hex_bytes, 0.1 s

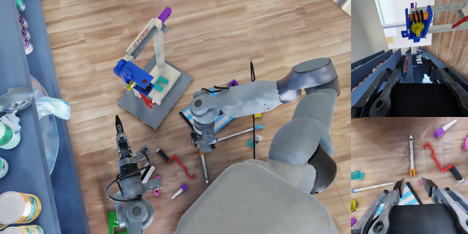R 108 1359 269, 3 98 -22, -99 0 -16, 47. L -182 1044 286, -25 0 97, -8 100 -2, 42. Camera 1433, 0 96 27, 100 0 0

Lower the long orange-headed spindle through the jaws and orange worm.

7F5811884846809816A618038047FC800800800998
